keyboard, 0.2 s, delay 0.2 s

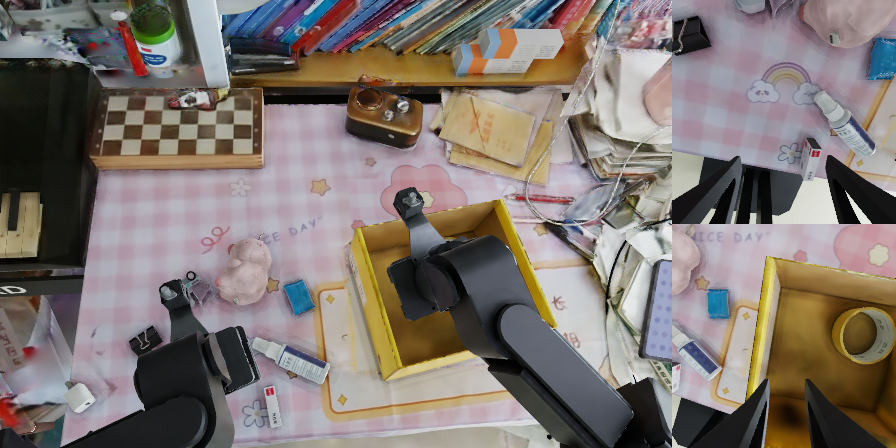R 146 611 209, -14 95 27, 91 2 42, 28. L -97 667 103, 6 99 16, 91 -12 39, 64. Camera 772, 7 90 42, 100 -8 0

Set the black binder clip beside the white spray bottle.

R> a37 r2 s29 k5 e4 l3 z2 L> a32 w18 k2 q4
